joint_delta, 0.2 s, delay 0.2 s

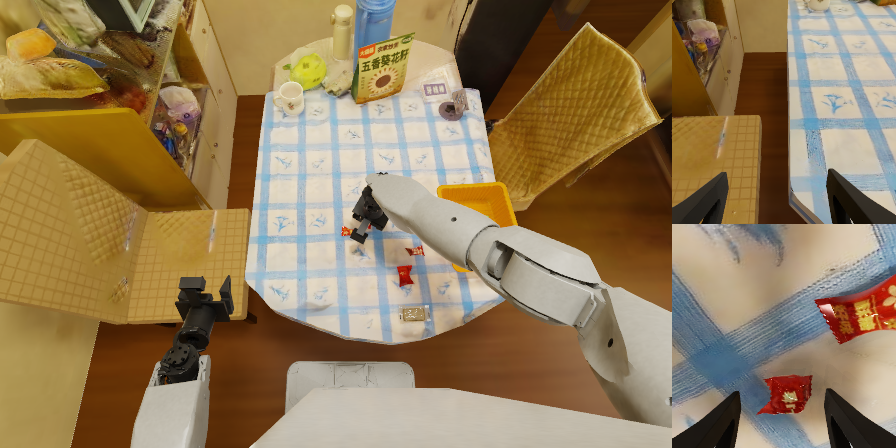R joints -40 -12 75 42 53 21 53, 573 -45 22, 0 1 -100, 47 88 1, 51. L joints -40 7 11 -108 10 7 8, 348 344 188, 89 0 -47, 0 -100 0, 61. Torso joints -89. Base. Head 0 66. Camera 161 59 959, 40 0 -92, 0 -100 0

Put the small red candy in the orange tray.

R500510503478504504487499 L500500500500500500500501 B500500500 E500500
